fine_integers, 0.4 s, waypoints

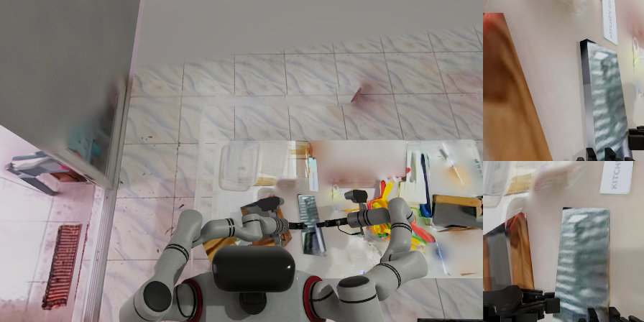R 248 -299 20, 2 63 -77, 15 -77 -62, 17. L 242 -218 18, 9 -65 -76, -6 -76 64, 14. Camera 52 21 1254, 36 0 -93, -2 -100 -1
24764,-29941,1951,-24508,-1725,-863,1750,24173,-21816,1817,24364,-292,1331,1442

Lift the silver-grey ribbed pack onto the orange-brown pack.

24712,-28792,2370,-24303,-1751,-832,1718,23867,-23181,2832,24067,-326,1181,1608
